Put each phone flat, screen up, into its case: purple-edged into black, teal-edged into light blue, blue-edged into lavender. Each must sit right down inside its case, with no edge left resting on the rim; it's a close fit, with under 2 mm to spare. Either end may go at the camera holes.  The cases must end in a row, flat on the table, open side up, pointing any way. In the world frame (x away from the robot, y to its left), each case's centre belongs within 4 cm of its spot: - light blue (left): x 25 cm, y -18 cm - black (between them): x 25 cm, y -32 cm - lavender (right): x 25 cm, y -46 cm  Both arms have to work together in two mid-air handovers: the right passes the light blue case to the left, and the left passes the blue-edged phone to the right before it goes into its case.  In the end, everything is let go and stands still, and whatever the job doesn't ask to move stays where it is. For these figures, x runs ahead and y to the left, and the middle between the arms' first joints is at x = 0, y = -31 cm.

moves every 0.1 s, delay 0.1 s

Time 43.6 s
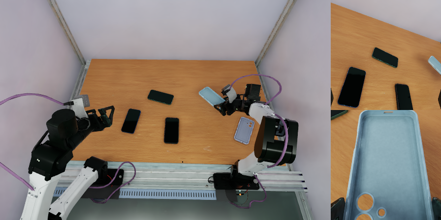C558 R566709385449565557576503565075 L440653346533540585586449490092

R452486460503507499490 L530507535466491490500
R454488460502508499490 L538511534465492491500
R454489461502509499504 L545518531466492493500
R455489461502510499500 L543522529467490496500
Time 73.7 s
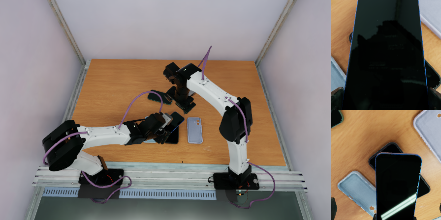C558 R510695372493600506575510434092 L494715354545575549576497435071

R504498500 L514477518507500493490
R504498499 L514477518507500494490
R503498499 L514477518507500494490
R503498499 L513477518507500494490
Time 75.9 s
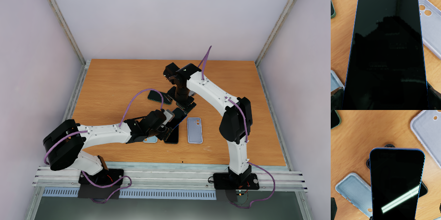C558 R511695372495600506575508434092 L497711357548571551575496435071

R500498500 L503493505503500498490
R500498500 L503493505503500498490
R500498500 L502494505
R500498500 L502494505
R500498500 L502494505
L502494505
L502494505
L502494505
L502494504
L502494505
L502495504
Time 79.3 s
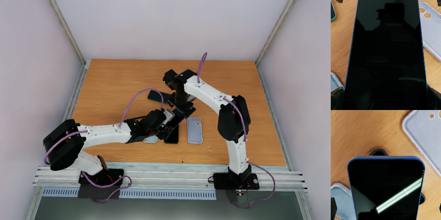C558 R512704370499600501574502433092 L498710358549570552575496434071

R496519499496501500500
R497517498496501500500
R497513499497501500500
R497511499497501500500
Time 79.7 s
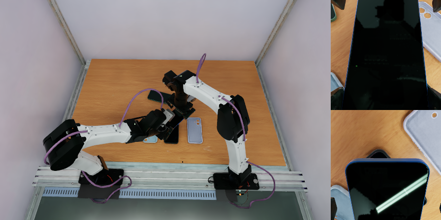C558 R512706370499600500574501433092 L498710358549570552575496434071

R498511499497501500500
R498511499497501500500
R498511499497501500500
R498511499497501500500
R498511499497501500500
R498510499497501500500
R499507499
R500503499
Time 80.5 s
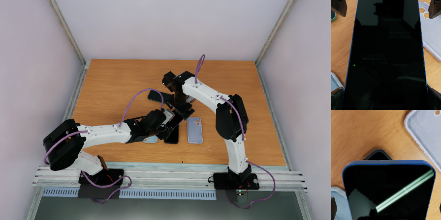C558 R512709370499600498574499432092 L498710358549570552575496434071

hold
hold
hold
hold
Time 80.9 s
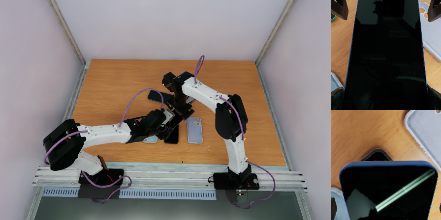C558 R511709370499600497573499432092 L498710358549570552575496434071

R500500500500500500469
R500500500500500500469
R500500500500500500481
R500500500500500500491
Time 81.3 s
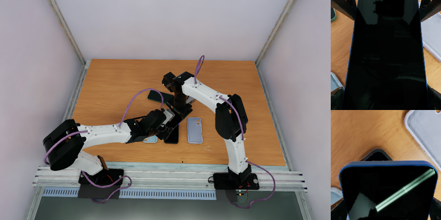C558 R511709370499600497573499432071 L498710358549570552575496434071

R500500500500500500491
R500500500500500500491
L500500500500500500522
L500500500500500500522
L500500500500500500517
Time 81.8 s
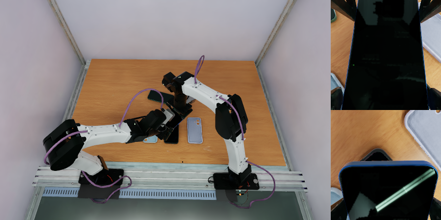C558 R511710370499600497573499432071 L498710358549569552575496434083

L498503499
L497504498
L497504498
L497504498
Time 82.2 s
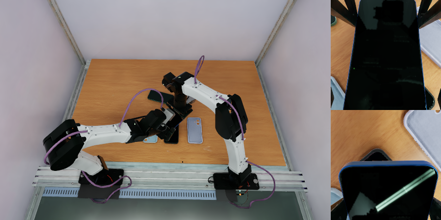C558 R512710369499600497573499432071 L499709359550568553575496434091

L497504498
L492497492
L487490487
R504497500502496500490 L480480486499504502500
R508496498503492500490 L473474487499508503500
R516493495505484501490 L476486504499517505500
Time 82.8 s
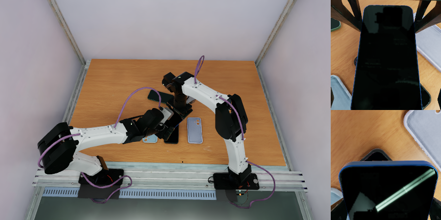C558 R512710369499600497574498432071 L497703358552566554574495433091

R523486494508478501490 L481501520498525507500
R529475495512471503490 L489515532497532508500
R531468498515466505490 L497522532497539507500
R534470500516463504490 L504520529498543505500
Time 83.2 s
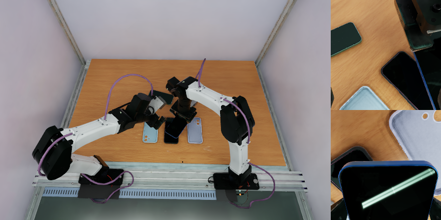C558 R518711364500600498585499447071 L489699371557566549566500425091

R534474500516461503490 L508516527499546502500
R531480500515462502490 L508512526499546500500
R528483501514463502490 L507512525498545500500
R517497511513471503490 L504514522497544500500
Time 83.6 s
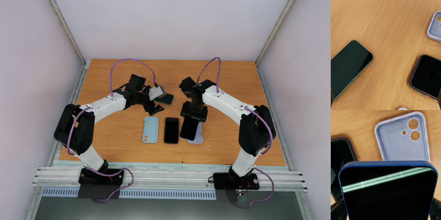C558 R530705360495600507597506477071 L490702389567568531537505407091

R506510519511479505490 L503515519496544500500
R497518524509486506490 L501516513494541500500
R492519525508490506490 L499516507492539500500
R491512520506493505490 L498515492489531499500
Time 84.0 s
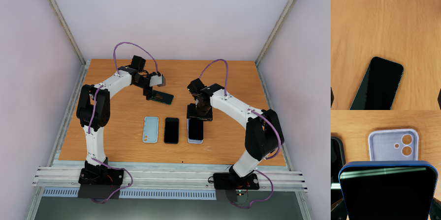C558 R535709363492599512599509495071 L492704408571569511503514401091

R492506514505495504490 L498512482487524499500
R494500509504496503490 L498510472485518498500
R496499507503497503490 L500506473486513498500
R497499505503498502490 L501505476486510497500
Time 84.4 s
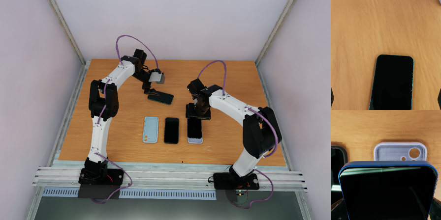C558 R533711366489598514599511498071 L492706413570571497481515403091

R498499505503498502490 L500506477486507497500
R498499504502498502490 L500506479486506497500
R499499504502498502490 L500506479486504497500
R498499504502498502490 L500505479486503497500
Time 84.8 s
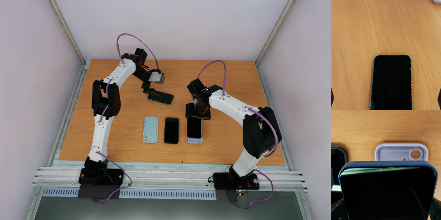C558 R533712366489598515599511498071 L492706413569572492475514404091

R499499504502498502490 L501505479487502497500
R499499504502498501490 L501504479487502497500
R499499504502498501490 L502504480487502496500
R499499504502498501490 L502504480487501496500
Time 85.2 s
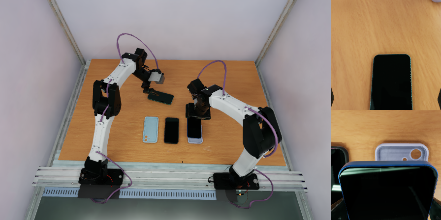C558 R533712366489598515599512498071 L492706413569572492474514405091

R499499504502498501490 L502504480487501496500
R499499504502498501490 L502504480487501497500
R499499504 L501505480487501497500
R499499503 L501505480487501497500
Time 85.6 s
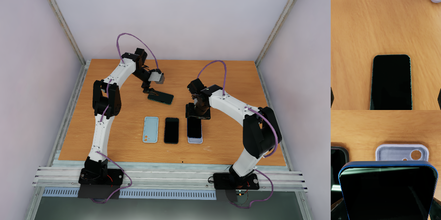C558 R533711366488598515599512499071 L492706413569572491473514405091

R499499502 L501504480487501497500
L501505480487501497500
L501504480487501497500
L502504481487501497500
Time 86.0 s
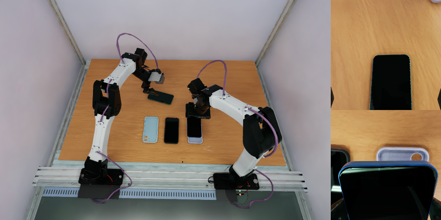C558 R533711367488598516599512500071 L492706413569572491473514405091

L502504481487501497500
L502504481488501497500
L502505481487501497500
L501506480487501497500
R501506503500500502490 L505511484487502497500
R501512505499500503490 L510516488487502497500
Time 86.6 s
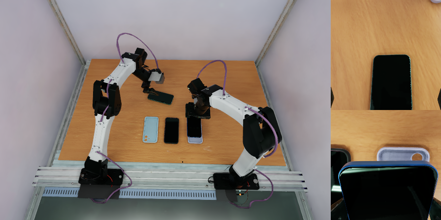C558 R533711367487598516599513500071 L492706413569572491473514405091

R501518507500499504490 L516524494487503497500
R500520508500498504490 L522531495487504497500
R498521507501498503490 L521529493487504497500
R497519508502498502490 L521524486486504498500
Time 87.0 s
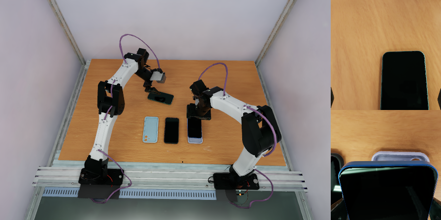C558 R534716368485598515599515500071 L494712419569571492473515405091

R497515507503499502490 L517514479486504498500
R497512507503499501490 L513506476486503498500
R497507505 L509503474486502498500
R497504505 L507504475486502498500
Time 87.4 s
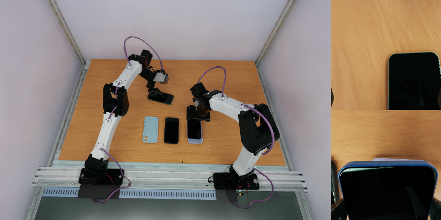C558 R534721369484597516599516501071 L497716421569571491471515405091

R498502503 L507505475486502498500
R499502501 L507504475486502498500
R500502500 L507505476487502498500
R500502500 L507505476487502497500
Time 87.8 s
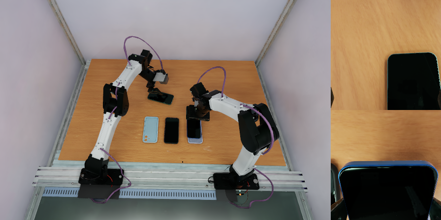C558 R534721370483597518599517501071 L497715420569572490471515405091

R500502500 L508505476487502497500
R500502500 L507505475486502498500
L507505475486502498500
L507506475486502498500
L507505476487502497500
L508505476487502497500
L507505476487502498500
L507505475486502498500
L500500500500500500500
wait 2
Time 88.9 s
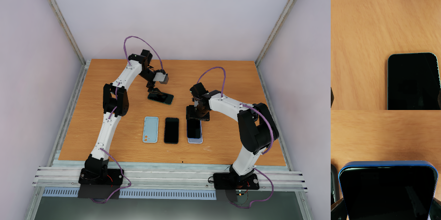C558 R534722370483597517599517502071 L497715421569572491471516406091

L502501492496501500500
L501502488494501500500
L501502488494501500500
L501504487493501500500
